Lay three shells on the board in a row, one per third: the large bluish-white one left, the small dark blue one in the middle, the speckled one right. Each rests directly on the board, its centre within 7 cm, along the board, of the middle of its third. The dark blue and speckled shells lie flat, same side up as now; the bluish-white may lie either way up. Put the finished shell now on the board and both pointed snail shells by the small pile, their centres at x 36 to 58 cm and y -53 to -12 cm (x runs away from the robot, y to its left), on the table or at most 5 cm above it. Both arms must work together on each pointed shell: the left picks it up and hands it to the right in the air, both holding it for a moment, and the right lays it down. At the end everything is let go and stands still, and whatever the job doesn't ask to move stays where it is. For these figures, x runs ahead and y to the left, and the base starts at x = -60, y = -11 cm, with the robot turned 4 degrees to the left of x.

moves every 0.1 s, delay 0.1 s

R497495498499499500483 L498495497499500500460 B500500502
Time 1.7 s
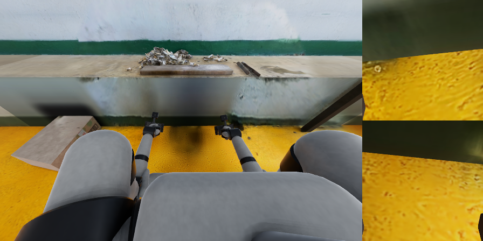C545 R582658384509568573598483504089e575603267 L449653386490565576598517497089e457602268

R497489495499498499483 L497490494499499500460
R489474491498494499491 L493476487497498498470
R484467484496492500500 L488467480495497497491
R480458481495490500500 L481456476496497498500
R478454479494489499500 L483453473495497498500
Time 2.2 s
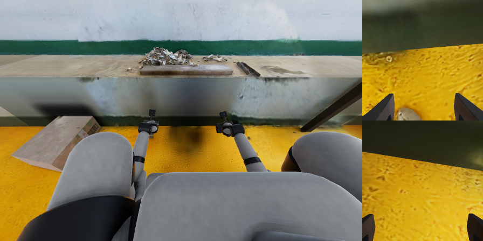C545 R576646380504570571598483512071e579602264 L446642380490569572599515500045e454603264

R476452478494488499500 L485453471494497498500
R477451479494488499500 L485453472494497497500
R478448482495488499500 L485452473494498497500
R477446483496488499500 L485452474495498497500
R479453484496490499500 L488454478496498497500
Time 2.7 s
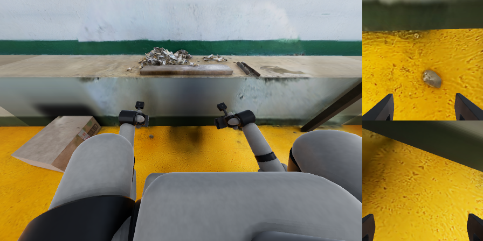C545 R563619368489578561592485536071e589596265 L436616364489577563599510504046e447600261

R481458486496491499500 L489457481497498498500
R484465488497492500500 L483464480498499500500e475469491
R492477493498495500500 L485475487496496501500
R494476494498496499500e510463498 L494482489496499499500
R496484495e510463496 L499487492495498499500
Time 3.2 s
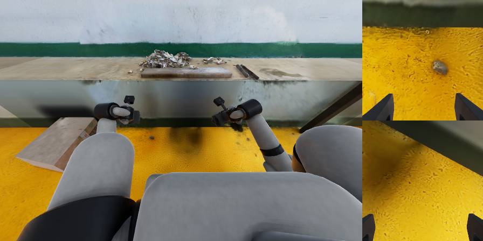C546 R554612361482581555587488547071e592591268 L432607358492579561600507505046e438596260

R497479495499497499500 L493480490496497500500
R494474493498496499500 L490476488498498499500
R494480494498497500500 L494482490496498499500
R492477493498496500500 L495478490496498500500
R491472491498495499500e510458502 L494474488498499499500
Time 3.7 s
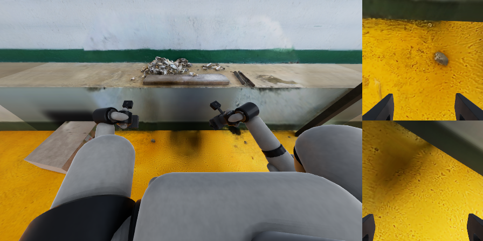C546 R550616357479582553584488552071e595590265 L429612352491581558600506507046e438597254

R494480493498497499500e511459500 L494481489496498499500
R497476497499497499500 L494478490496498500500
R496473493498496499500 L493474487498499499500
R495477495499497499500 L494481489496498499500
R492475495499496500500 L493478489496498500500
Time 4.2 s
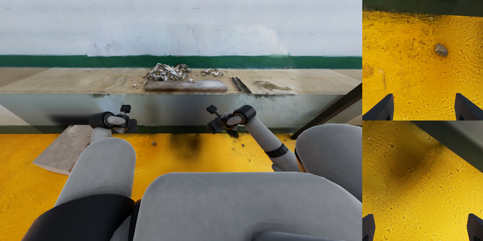C546 R544617352476584548581490558071e596584265 L424613347492583555600505508046e435595250

R490472492497495500500 L492474487
R497477496498497499500e508458503 L493480489496498500500
R495475496499497499500e508456505 L494478489496497499500
R495472492498496498500 L493474487498499498500
R496476496499497499500 L493480489496498499500
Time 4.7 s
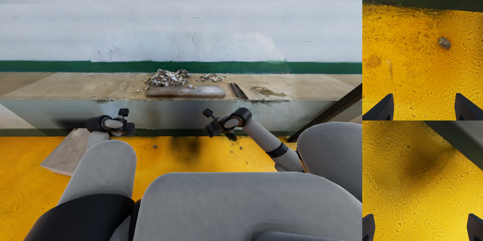C546 R541624350473586542576493564071e600584267 L423619343492585552599503510046e436598248

R494475496499496499500 L495479489495498499500
R491471491497495499500 L493474486497499498500
R496475496499497499500 L493479489497497500500
R495474496499496499500e505458505 L493477489496497500500
R491471491497495499500e505456508 L494474486497499498500
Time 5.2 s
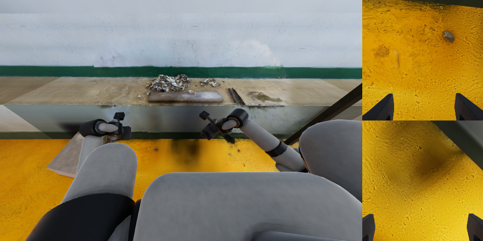C545 R535624346469588537571495570071e601579269 L421620339493587549599502512046e434595245

R497475497499497499500 L492479489496498499500
R496473499500497499500 L492478488495497500500
R493472492498495498500 L491473485497499499500
R495477494498496499500 L493478489497498499500
R494472498499496499500 L493476489495497500500
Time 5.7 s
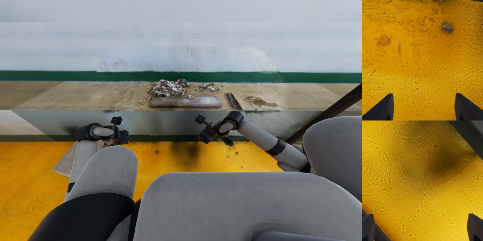C545 R531626345466589531563497577071e603575276 L416622334491589545599501516046e435594242

R491469493498495499500 L492473485497499498500
R493474496499496499500e501458507 L493478488496497499500
R494475498499497499500e501458507 L493479489495497500500
R495473496499497499500 L494477487495497499500
R496474497499497499500 L493478488496497499500
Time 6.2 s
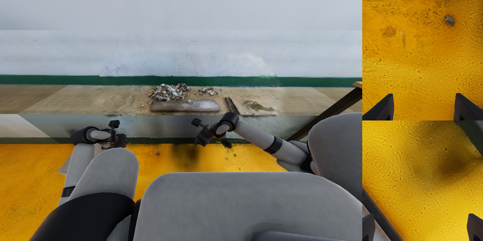C546 R527630339465590525558500581071e603575276 L415627327493591541598499517046e434596237

R497482498 L494483492497498500500
R500489501 L497491495
R500494502e501491502 L499498496
R502498502e501493502 L499499497
R502498502 L499499498
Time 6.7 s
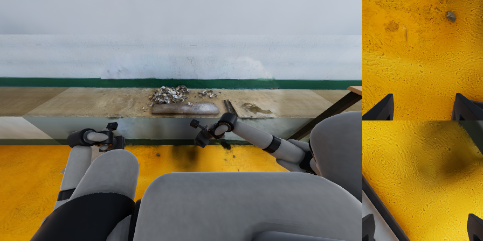C546 R524635338464590523556501583071e602577278 L413632326493592540598499519046e433599236

R503499503 L498499499
R503499503
R503499502
R503499502
R503499502
R503499502
R503499502
R502499502
R502499502
R502498502
R502499502
R502499502
R502498502
R502498502
R502499502
R501499502
R502499502
R502498502
R501498502
R501498502
R501498502
R502498502 B505500500
R502499502 B510500500
B515500500
B518500500
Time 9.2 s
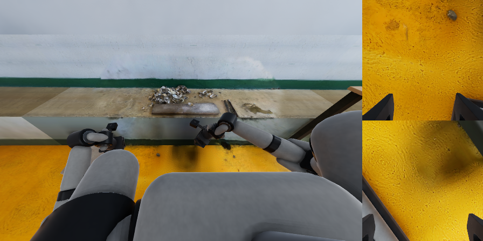C546 R525635340465591524556500583071e602577280 L412632326493592539598500519046e433599237

R501499501 B519500500
R501499501 B519500500
B519500500
B519500500
B519500500
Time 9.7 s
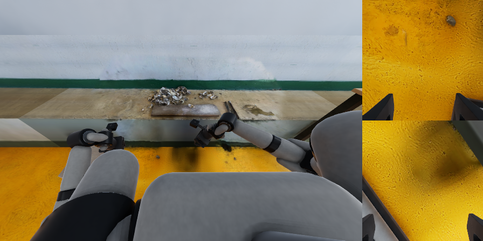C546 R524633338465591524557500582071e601575277 L412631325493592539598500518046e432597236

B519500500
B519500500
B519500500
B519500500
B519500500
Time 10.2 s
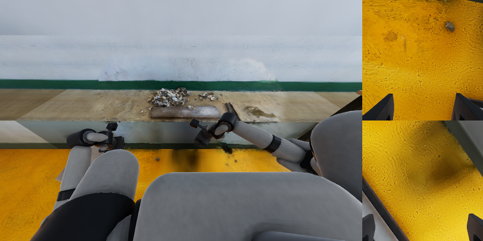C545 R524634340465591524557500582071e601576279 L411631327493592539598500519046e432598238

B519500500
B519500500
B519500500
B519500500
B519500500
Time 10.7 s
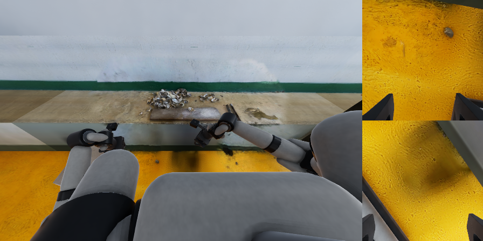C546 R523634338465591524557500582071e599576277 L410631325493592539598500518046e430597236

B519500500
B519500500
B519500500
B519500500
B519500500
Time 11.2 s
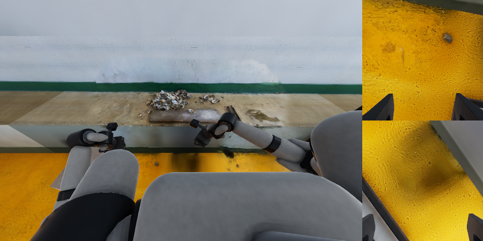C547 R524636336466591525559500581071e599577274 L411633326494592539599500516046e429599236

B519500500
B519500500
B519500500
B519500500
B520500500
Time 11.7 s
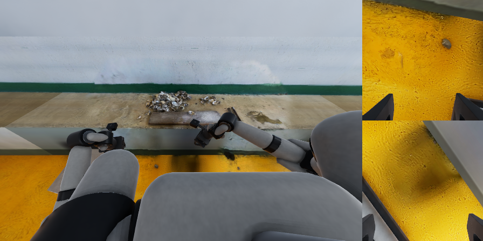C546 R523635339465591524557500582071e600576278 L411632326493592539598500518046e431598237

B520500500
B520500499
B519500500
B519500500
B519500500
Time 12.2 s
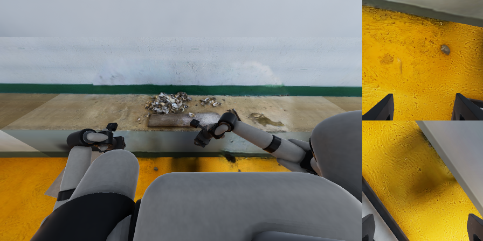C546 R526633338465591524557500582071e602575277 L413630326493592539598500518046e433597236

B519500500
B519500500
B519500500
B519500500
B519500500
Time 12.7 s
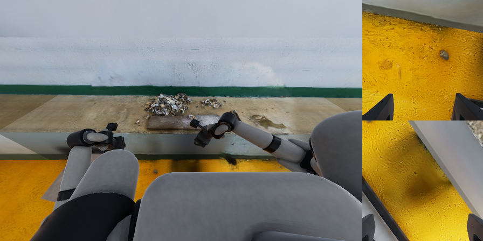C546 R525632337465591524558500582071e602574276 L413630325493592539598500518046e432596235

B519500500
B519500500
B519500500
B519500500
B519500500
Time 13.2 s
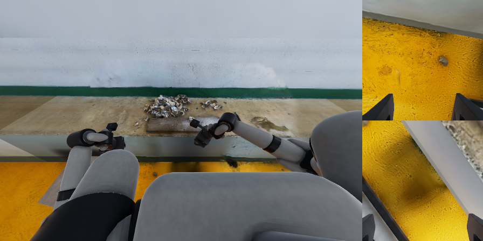C546 R527635335465591524558500582071e603577273 L414632322493592539598500518046e434599233

B519500500
B519500500
B519500500
B519500500
B519500500
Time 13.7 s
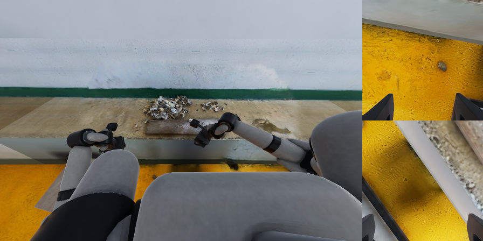C546 R524632338465591524557500582071e601574277 L411630325493592539598500518046e432596236

B519500499
B519500499
B519500500
B520500500
B520500500
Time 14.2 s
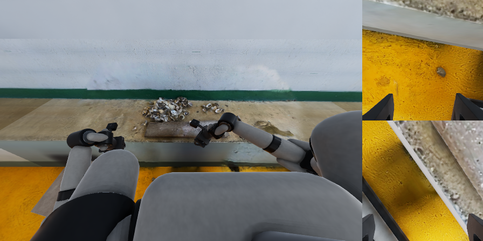C546 R525632337465591524558500582071e602574276 L413629325493592539598500517046e432596236

B520500500
B519500500
B519500500
B519499500
B519499500
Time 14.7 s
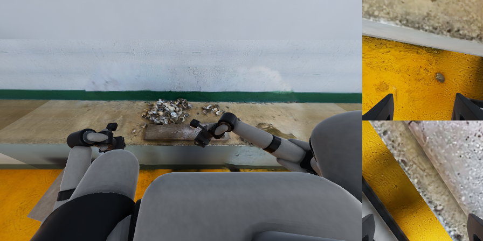C545 R525632339465591524558500581071e601573277 L412629327494592539599500517046e431595238

B519499500
B519499500
B519499500
B519499500
B519499500
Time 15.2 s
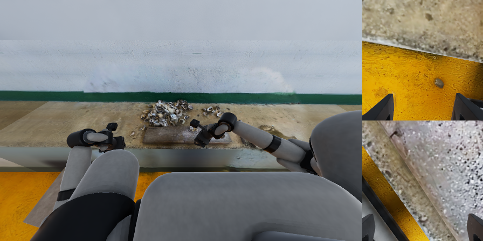C546 R525631338465591524557500582071e601573277 L412629326493592539598500518046e432595237

B519499500
B519499500
B519499500
B519499500
B519499500
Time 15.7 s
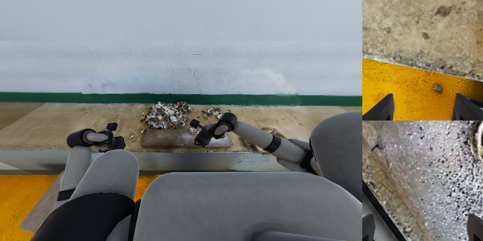C546 R526634340465591524557500582071e603575279 L414631327493592539598500518046e434597238

B519499500
B519499500
B519499500
B519499500
B520499500
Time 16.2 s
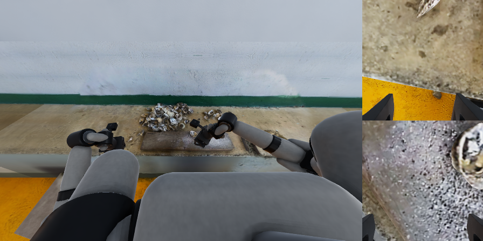C546 R526634338465591524557500582071e603576277 L413631324493592539598500519046e434598235

B520499500
B520499500
B519499500
B519499500
B519499500
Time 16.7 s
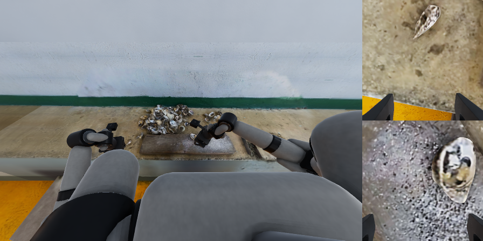C546 R526632338465591524557500582071e603574278 L413630324493592539598500519046e434596236

B519499499
B519499500
B519499500
B519499500
B519499500
